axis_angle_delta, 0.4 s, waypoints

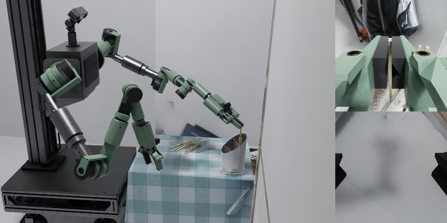R 408 -449 176, 27 1 -96, 61 -78 16, 75. L 763 -115 237, 71 -55 -45, -63 -77 -6, 3. Camera 599 -1777 901, -10 93 -34, 99 10 0

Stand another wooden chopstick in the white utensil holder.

right position: 0.0 0.0 0.0; rotation: 0.25 -0.95 0.17 0.2
left position: 0.0 -0.1 -2.4; rotation: 0.49 -0.75 -0.44 0.3; gripper: 1.6
